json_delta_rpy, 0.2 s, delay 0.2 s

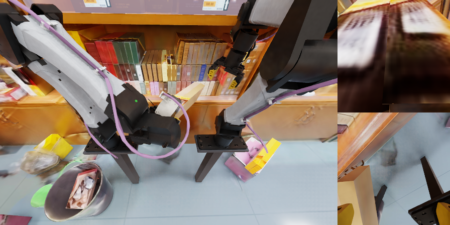R 199 -244 690, 14 10 -98, -64 -75 -17, 79. L 58 -10 617, 77 -48 -42, -59 -77 -22, 50. Camera -252 5 928, 73 -3 -69, -2 -100 1

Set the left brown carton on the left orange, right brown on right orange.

{"right": {"position": {"x": -1.1, "y": 27.3, "z": 6.9}, "rotation": {"roll": 0.5, "pitch": -0.5, "yaw": 1.7}, "grip": 0.86}, "left": {"position": {"x": -0.4, "y": 0.2, "z": 0.1}, "rotation": {"roll": 0.2, "pitch": 0.2, "yaw": -0.1}, "grip": 0.10}}
